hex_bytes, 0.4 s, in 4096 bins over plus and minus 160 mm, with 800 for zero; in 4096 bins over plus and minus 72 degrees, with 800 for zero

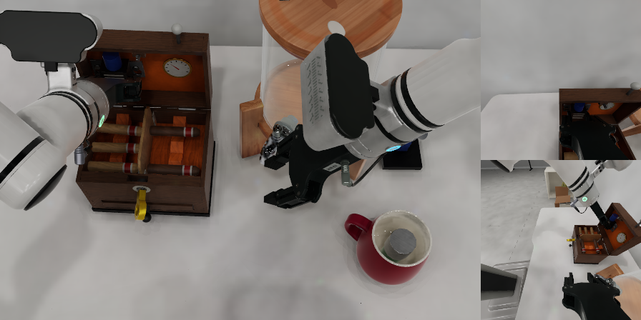R 43 589 264, -54 84 2, 3 0 100, 40. L -168 607 415, 4 71 70, 100 -1 -5, 36. Camera 768, 0 90 44, 100 0 0

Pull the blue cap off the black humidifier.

8008008008008008005AC8327FE7D0800800800C00
